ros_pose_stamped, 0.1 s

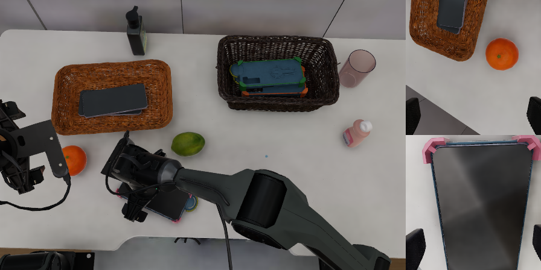R 180 119 34, -2 -3 -100, 92 -38 0, 99. L 227 328 241, 41 5 -91, -85 -33 -40, 99. Camera 3 1 907, 35 0 -94, 2 -100 1
right_pose: {position: {x: 0.1801, y: 0.1191, z: 0.0337}, orientation: {x: 0.831, y: 0.555, z: -0.017, w: 0.009}}
right_gripper: {position: 0.0985}
left_pose: {position: {x: 0.2273, y: 0.3283, z: 0.2412}, orientation: {x: -0.800, y: 0.561, z: -0.160, w: 0.141}}
left_gripper: {position: 0.0988}

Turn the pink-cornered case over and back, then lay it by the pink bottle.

right_pose: {position: {x: 0.1851, y: 0.1218, z: 0.0249}, orientation: {x: 0.835, y: 0.551, z: -0.010, w: 0.004}}
right_gripper: {position: 0.0996}
left_pose: {position: {x: 0.2273, y: 0.3283, z: 0.2411}, orientation: {x: -0.800, y: 0.561, z: -0.160, w: 0.140}}
left_gripper: {position: 0.0995}
